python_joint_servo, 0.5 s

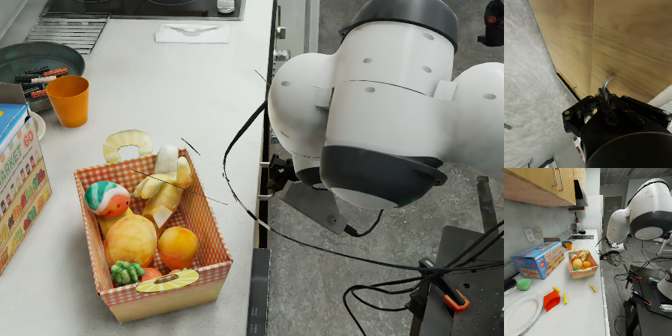R joints 34 58 -52 -130 158 140 -58, 522 -278 84, 67 -28 -69, 75 22 63, 9. Camera 216 692 959, 27 -73 -63, -94 -34 0
arm.servo_j([0.587, 1.007, -0.908, -2.260, 2.752, 2.452, -1.014])
arm.gripper.move(0.009)

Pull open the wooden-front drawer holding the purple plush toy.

arm.servo_j([0.611, 0.999, -0.968, -2.422, 2.720, 2.344, -1.045])
arm.gripper.move(0.000)
